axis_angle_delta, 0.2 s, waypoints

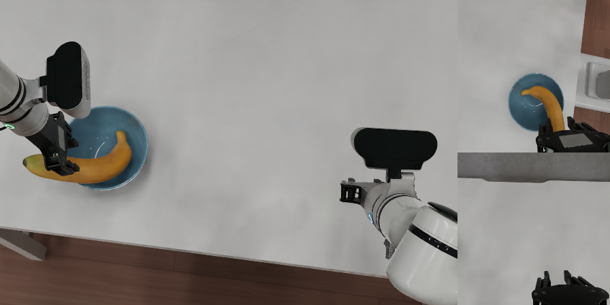R 364 -167 177, 42 4 -91, 9 -100 0, 31. L 364 282 150, -4 -18 -98, -96 -25 9, 35. Camera 95 0 1091, 31 4 -95, 13 -99 0

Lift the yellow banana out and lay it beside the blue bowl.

right position: 0.0 0.0 0.0; rotation: -0.61 0.23 -0.76 0.1; gripper: 3.2
left position: -0.2 -0.3 -1.6; rotation: 0.57 0.58 0.59 2.6; gripper: 5.4
